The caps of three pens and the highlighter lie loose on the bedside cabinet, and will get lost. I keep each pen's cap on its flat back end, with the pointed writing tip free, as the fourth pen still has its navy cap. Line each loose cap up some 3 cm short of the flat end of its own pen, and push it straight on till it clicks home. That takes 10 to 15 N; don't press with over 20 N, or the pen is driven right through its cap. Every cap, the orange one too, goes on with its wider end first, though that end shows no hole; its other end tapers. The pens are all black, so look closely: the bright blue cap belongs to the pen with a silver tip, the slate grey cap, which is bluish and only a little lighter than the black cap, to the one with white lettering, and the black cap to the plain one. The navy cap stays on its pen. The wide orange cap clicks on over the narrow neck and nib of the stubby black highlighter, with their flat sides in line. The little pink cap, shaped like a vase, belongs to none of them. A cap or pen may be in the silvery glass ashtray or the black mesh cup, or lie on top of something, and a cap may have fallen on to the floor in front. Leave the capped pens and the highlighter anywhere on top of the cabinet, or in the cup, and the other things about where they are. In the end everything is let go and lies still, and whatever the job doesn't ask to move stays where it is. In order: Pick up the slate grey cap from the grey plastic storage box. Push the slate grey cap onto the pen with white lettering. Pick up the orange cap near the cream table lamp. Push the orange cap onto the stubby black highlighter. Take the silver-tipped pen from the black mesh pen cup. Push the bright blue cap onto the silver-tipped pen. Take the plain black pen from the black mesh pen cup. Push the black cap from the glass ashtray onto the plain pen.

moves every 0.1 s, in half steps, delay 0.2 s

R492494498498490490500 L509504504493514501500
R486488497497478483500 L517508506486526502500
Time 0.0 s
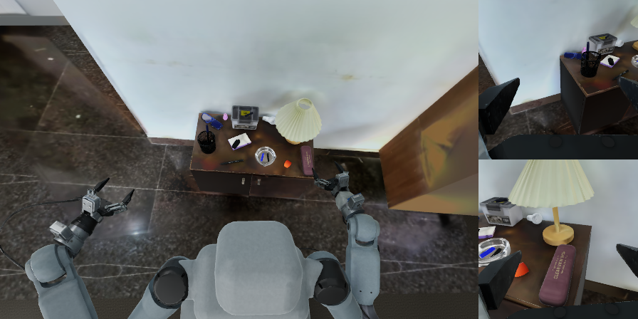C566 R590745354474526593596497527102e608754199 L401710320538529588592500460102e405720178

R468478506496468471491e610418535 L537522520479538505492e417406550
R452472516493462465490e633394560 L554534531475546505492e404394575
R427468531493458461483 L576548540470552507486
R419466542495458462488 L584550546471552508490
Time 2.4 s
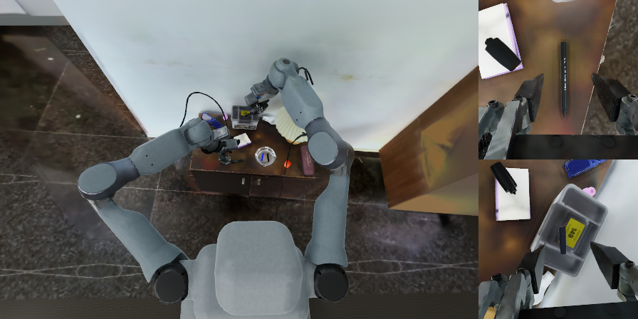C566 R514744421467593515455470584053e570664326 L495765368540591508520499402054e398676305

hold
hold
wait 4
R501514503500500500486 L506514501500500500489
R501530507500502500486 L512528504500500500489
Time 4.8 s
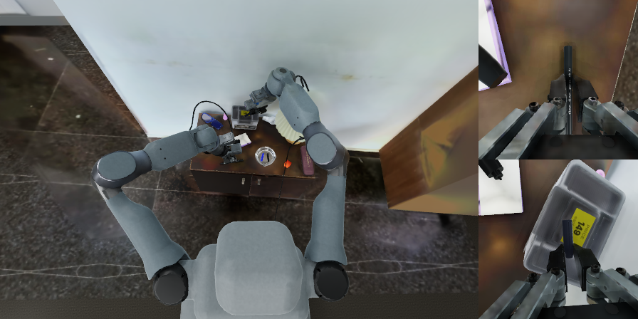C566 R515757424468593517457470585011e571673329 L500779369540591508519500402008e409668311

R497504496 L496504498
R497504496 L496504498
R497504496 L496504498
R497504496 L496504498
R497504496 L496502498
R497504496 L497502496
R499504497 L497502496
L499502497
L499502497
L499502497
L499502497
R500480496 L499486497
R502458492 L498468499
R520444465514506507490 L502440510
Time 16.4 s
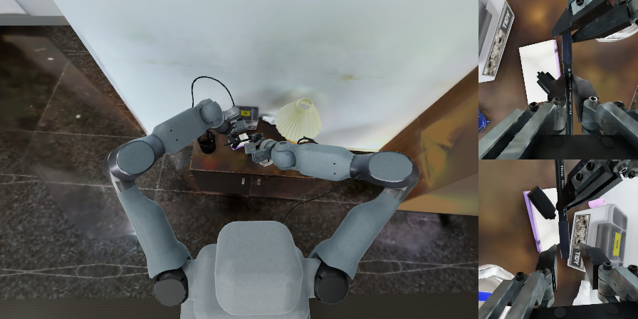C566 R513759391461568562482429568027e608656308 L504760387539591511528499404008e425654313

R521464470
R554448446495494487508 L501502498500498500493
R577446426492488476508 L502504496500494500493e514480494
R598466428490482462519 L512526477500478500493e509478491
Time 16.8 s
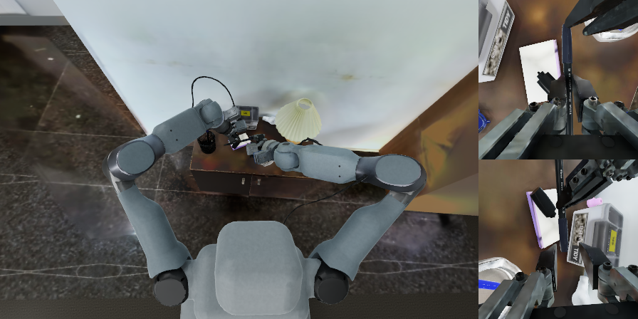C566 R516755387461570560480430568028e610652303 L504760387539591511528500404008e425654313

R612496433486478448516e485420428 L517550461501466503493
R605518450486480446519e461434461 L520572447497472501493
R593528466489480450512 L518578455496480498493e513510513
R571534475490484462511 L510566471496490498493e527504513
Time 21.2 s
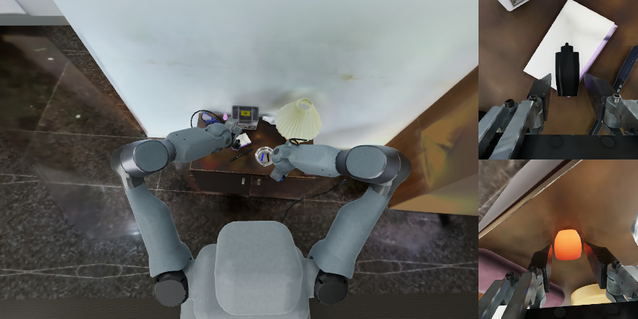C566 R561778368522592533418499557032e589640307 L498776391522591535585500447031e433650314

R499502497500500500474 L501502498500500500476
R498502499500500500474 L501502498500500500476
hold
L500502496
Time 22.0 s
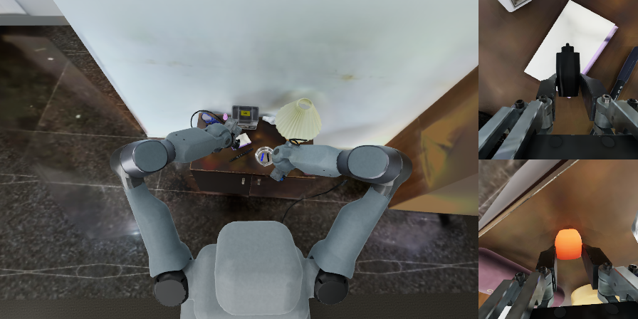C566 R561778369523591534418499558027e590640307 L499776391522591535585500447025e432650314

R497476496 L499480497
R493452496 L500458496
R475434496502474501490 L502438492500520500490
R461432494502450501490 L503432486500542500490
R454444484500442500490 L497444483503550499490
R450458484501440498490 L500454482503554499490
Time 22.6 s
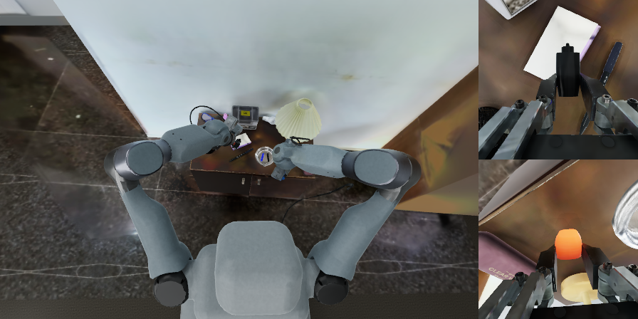C566 R557770367518592536411499546027e591635302 L499768388525592531578499438025e430646310

R444472481501438498490 L501470476501556498490e503480486
R443478480500438500490e533498474 L499476479501556498490e513482491
R443484480500438500490e538506483 L494486477501556503490
R439488483501438503490 L500490478502556501490
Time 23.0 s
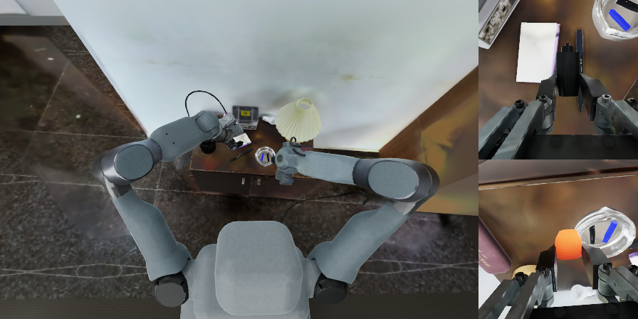C566 R546762364501592540400500502027e595630293 L500760381537591518546499411025e427644307

R438492485500438500490 L504496478502556501490
R442494487500438500490 L503500477502556501490
R442498491500438500490 L507502477500556500490e502528523
R445500495500440500490 L509502478500556500490e501534525
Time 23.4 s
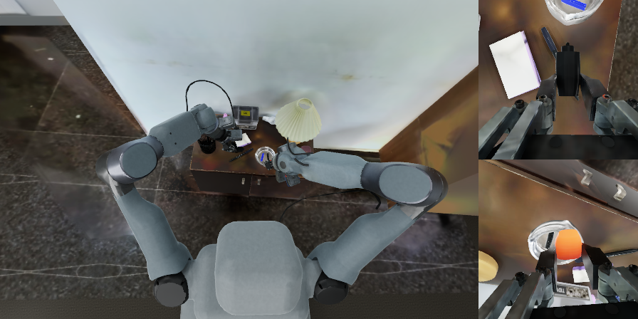C566 R533760360483592536410500456027e601632292 L500759374541591501504499400025e429644308

R451498500501446503490 L515500483501550498490
R460498505501452503490 L514500489503544499490
R473498509500464500490 L515500492502534501490
R479498512500472500490e473494513 L513500495500526500490e507524517
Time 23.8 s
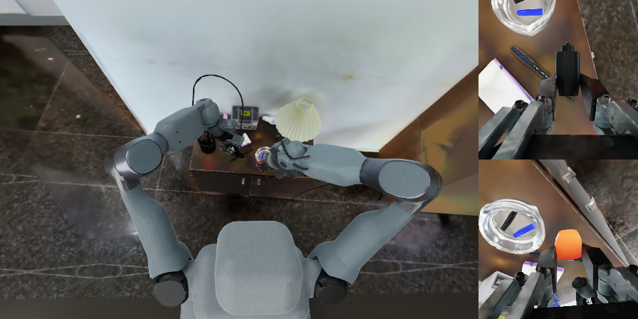C566 R522761358469592525437500422027e602636296 L501760369538591485466499406025e430649312

R488496510502484501490e475488505 L509498500500514500490e496520512
R503498508 L506498505
R505498507 L499496506
R503498504 L497498505
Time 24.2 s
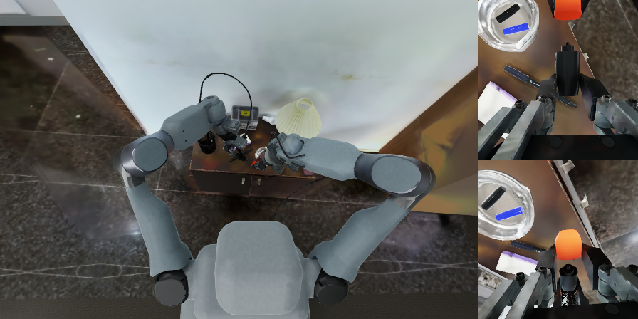C566 R518761359464592519451499413027e599636298 L504760367535591479451499413025e433652315

R503496504 L497498505
R503498504 L498498504
R503498504 L498498504
R503498504 L498498504
R503498504 L498498504
R503498504 L498498504
L498498504
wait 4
R495502502497500496490
R487504503496500494490
R482502505
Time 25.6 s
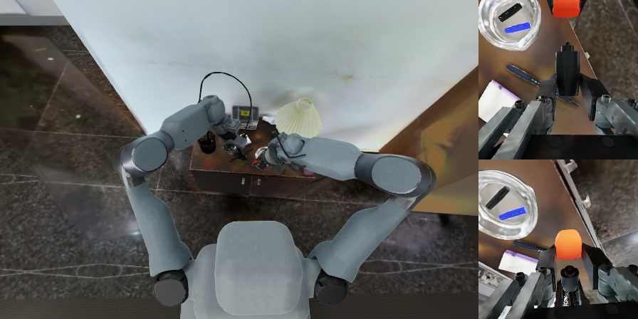C566 R519761359465592519451499413027e599636298 L503760367535591480452499413025e432652315

R485500508e464486505
R487500509e464484505
R487500509
R484500510
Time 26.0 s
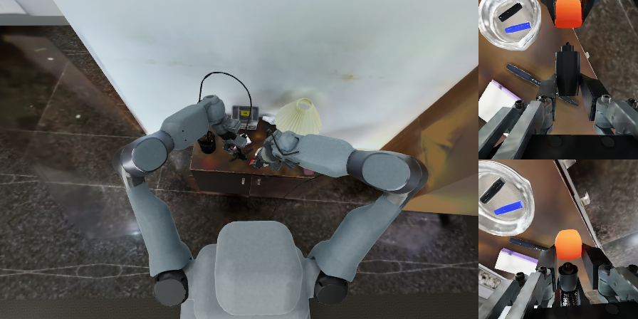C566 R516761360467593518451499413027e593635300 L503760368535591480452499413025e432652315

R479500512
R479500512
R479500512
R476500513
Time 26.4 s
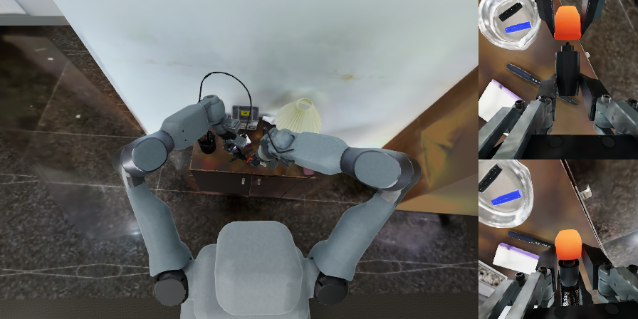C566 R512761363467593518451499413027e589634301 L503760368535591480452499413025e432652315

R472500515
R475500514
R475498514 L506498496
R480496513 L512496495
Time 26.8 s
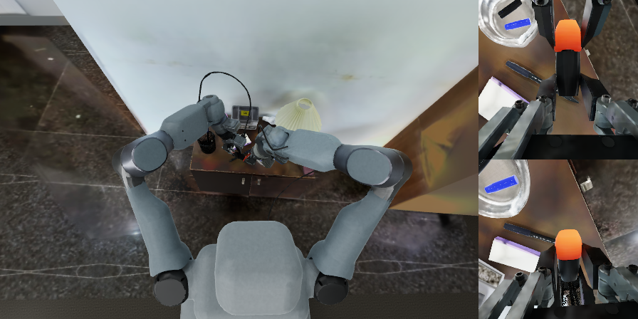C566 R509761365468593517451499413027e585635304 L502761368534592480452499412025e432652315

R483494512 L514496494
R487496509 L514496494
R487496507 L514496494
R503494499 L515496492
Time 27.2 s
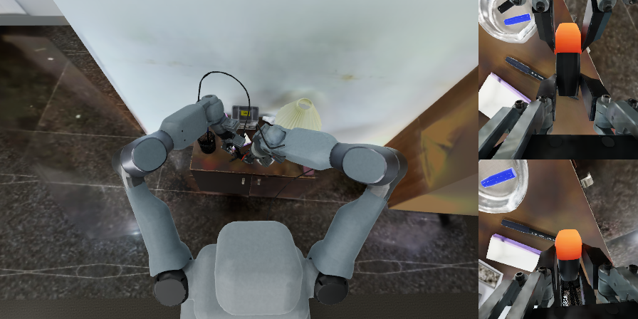C566 R507762366468593517451499413027e584635305 L501761369534592481452499412025e432652315

R516496490 L515496492
R513496491 L515496492
R504500496 L507500495
hold
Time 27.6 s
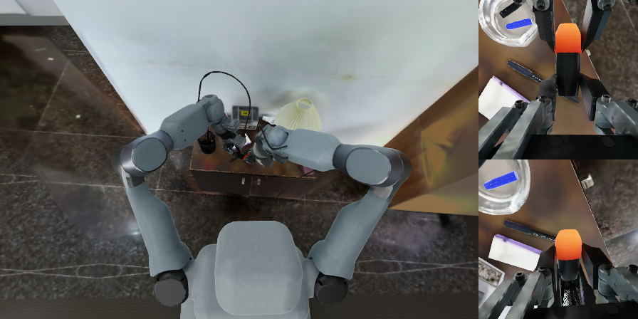C566 R509761365467593518451500413027e585635304 L503760368535592480452499412025e432652315

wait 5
L501500498500500500527
L500500500500500500527
L500500500500500500523
L496500503502500501507
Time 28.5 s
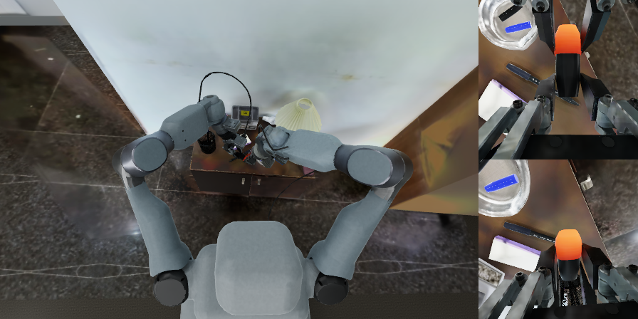C566 R509761365467593518451499413027e586635303 L503760367535591480452499413035e432652315

L496500503
L496500503
L496500504
L495498506
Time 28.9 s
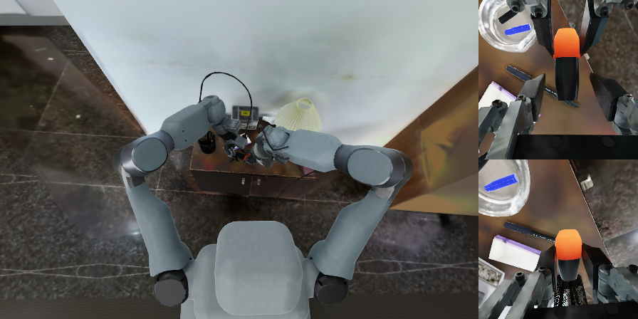C566 R509761365467593518451500413027e586635303 L504760367535591480451499413050e432652315

L496496504
R502496501500506500490 L487476509
R502494501500510500490 L480458513
R525482504500528500490 L471438523e476490486
R548470506502544501490 L463430526504498502500e477488484
R584472511502556501490 L450430533509500509500
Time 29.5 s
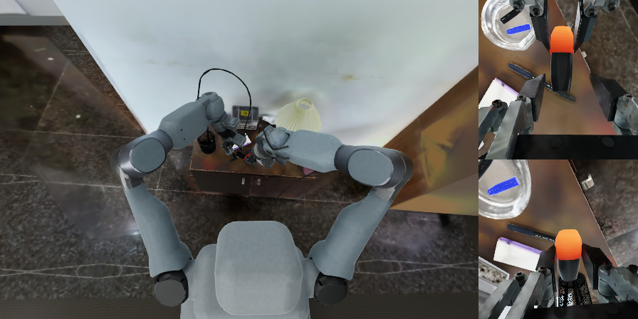C566 R510760365468593520445499417027e587634302 L501755368534592479450499413050e432650314

R605482510502560501490 L442434536511502514500
R617506511503562499490 L429452539513502520500
R619524512501562498490 L419468542517502524500
R616552509500560500490 L420492536518504527500
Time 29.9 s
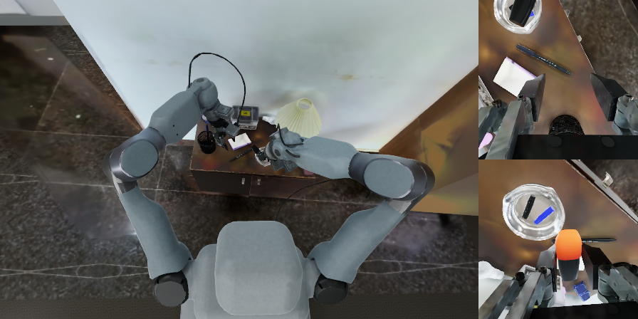C566 R527756368479592533416500446027e592630294 L491742373527595483449499414050e430646310

R608566511502558501490 L426506532518504527500
R583580503497546501490 L442520523514504525500
R562578502498536499490 L452522516513504524500
R537562503500522500490 L469518509511504519500
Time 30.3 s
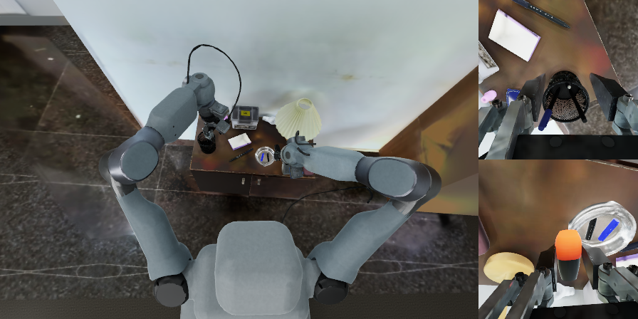C566 R549766371494591540401500485027e595631295 L476741380509599495446501416050e432641307

R518550500500508500490e510532529 L479512505508502515500
R506526501e510520516 L487504503504500509500
R502508501 L493502501
L495500502
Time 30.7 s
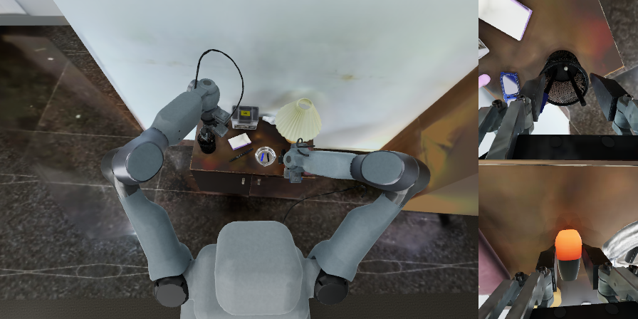C566 R556778372499592540400500499027e596637301 L471744382497600502444500417050e435639306

L495500502
L495500502
L495500502
L495500502
L496500503
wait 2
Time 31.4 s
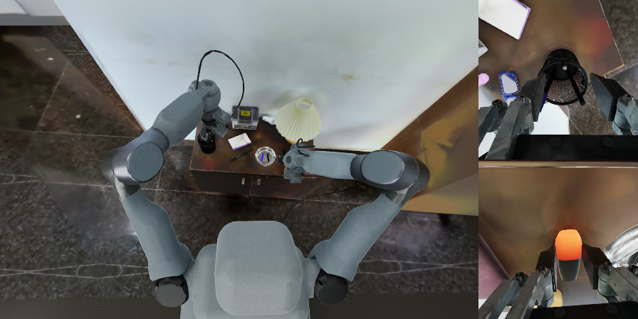C566 R556778372499592540400500499027e597638302 L471744382496600502444500417050e435638306

R500500500500500500522
R500500500500500500521
R500500500500500500518
R500500500500500500506
hold
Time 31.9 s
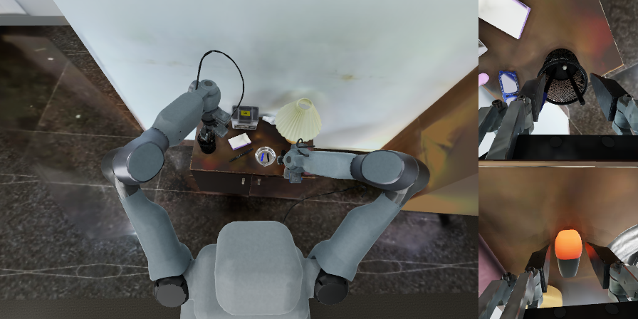C566 R556778372499592540400500499043e597638302 L471744382496600502444500417050e435638306

hold
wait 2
R494468495497502501500
R487434489
R452412503485510504500
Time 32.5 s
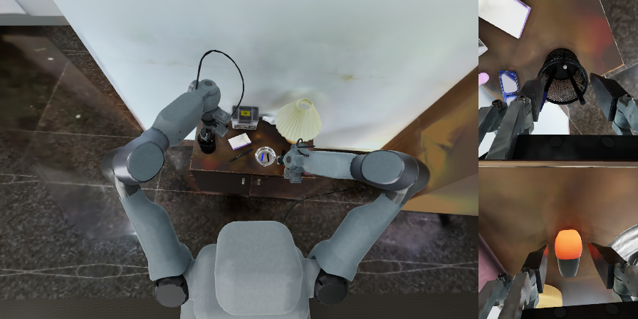C566 R556777371499592539400500499047e596637301 L471744382496600502444500417050e435638306

R420412507469520505500
R395434540465524503505
R389466552464528505505
R416508543467524504500e451576590
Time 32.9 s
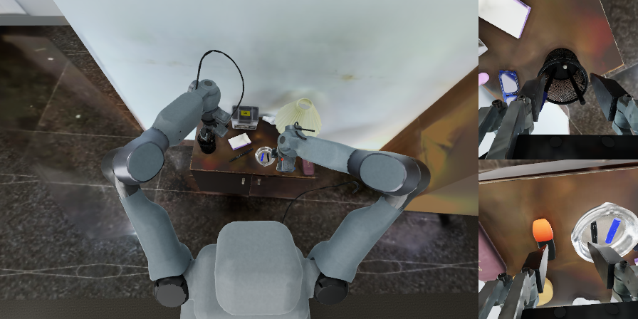C566 R545762370501597523401498511047e590633300 L471744382496600502445500417050e435638306

R448528537473520505500e489592581 Le490506502
R473526518484512505500 Le490506502
R490508511 L504500497
R496500500 L504498497
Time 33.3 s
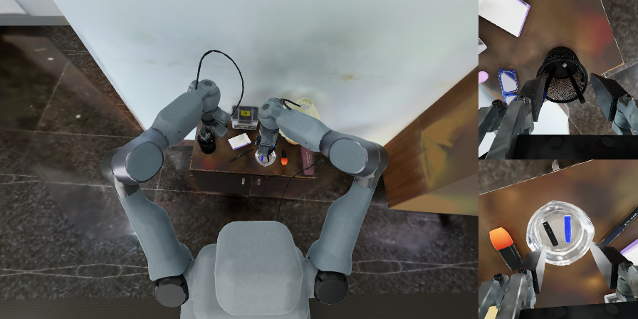C566 R530763376500600500404500527051e579643313 L470744383496600503445500417050e434639306

hold
hold
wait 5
R501524498500500500471 L496522507497508501472
R504546497500502500471 L492546512493516501472
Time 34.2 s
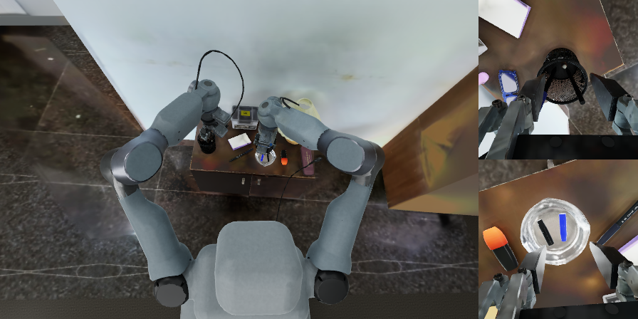C566 R530764377500600500404500527051e578645315 L470744382496600503445500417050e434639306

R505560494498502499479e526548524 L490562511493512501480
R506558496498500499493e531556527 L494560508496508500495
R499544497 L497546505
R498530499 L499534502e489522513
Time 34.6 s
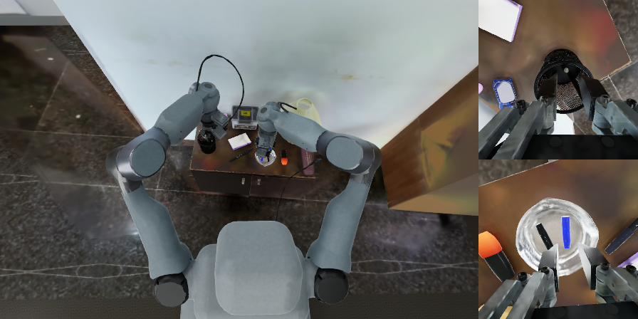C566 R530772377501600500404501527023e580650318 L469752384496600499438497422023e434644310

R500514504 L500518500500500500493e489516508
R501508503e520522505 L506512496501500498493
R502506501500502500478e524524505 L504506497500500500479
R501506498499502502478 L503502499500500500483
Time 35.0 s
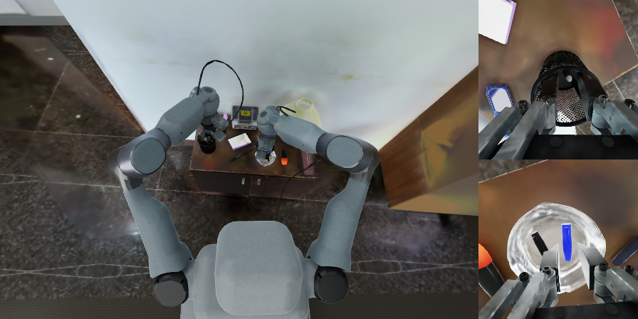C566 R530777376500600500404500527022e582655320 L469758384496600499437497422019e433647312

R505506498500500500487 L502500501500500500491
R504504500500500500490 L502500501500500500494
R504504500500500500490 L502500501500500500494
R504504500498500499490 L502500501500500500494
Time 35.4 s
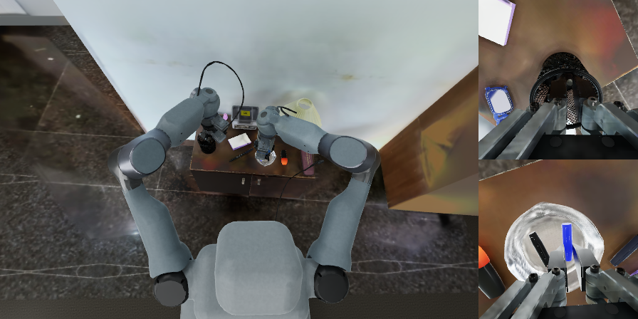C566 R529778377499600500404499527010e584658321 L469759384496600499437496422007e433648312

R504504500
R505504498
R505504498
R505504498
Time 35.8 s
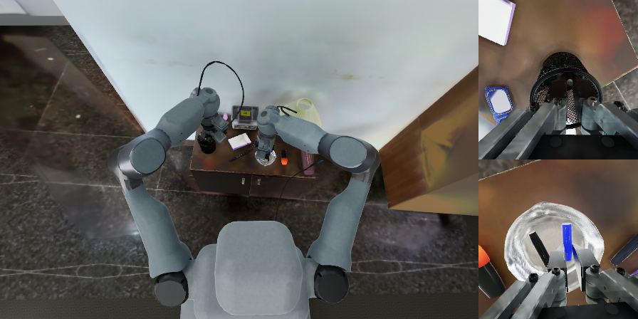C566 R529778377499600499404499527010e584658321 L469759384496600499437496422007e433647312

R505504498
R505504498
R503504499
R503504499
R503504499
R503492499 L503478499
R503480499 L505456498
R493464505501502503490 L510418498
R483450512501504507490e520496492 L511396496
R465446521502508519490e530506493 L513384500
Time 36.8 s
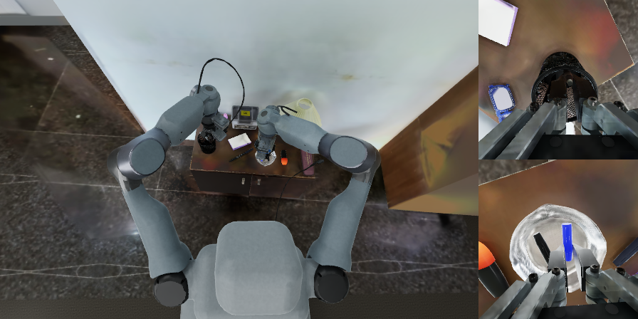C566 R530776376500600498404500527010e585657320 L469753383495600498437496422008e433645311

R448448528502512528490 L513386500
R437460531501514534490 L505406489516508495494
R431470535502514537490 L499424479528516489494
R431482535502514537490 L492462454536524486494
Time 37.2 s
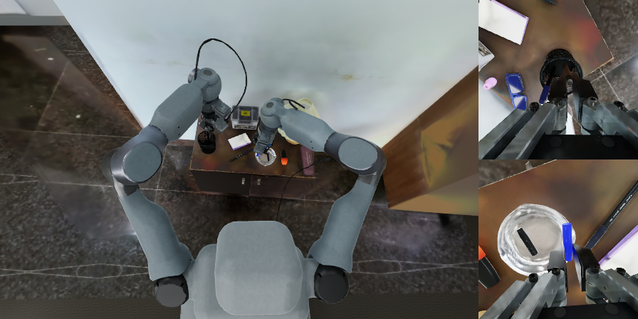C566 R523767379486599499407487533010e589658319 L472732382496600500436498423008e432638303

R428488533502516537490 L496494445546532485494
R429494531500516536490 L496526431546534483494
R431496531500516536490 L497544425545534482494
R435498528500516536490e521550508 L501564427542534483494
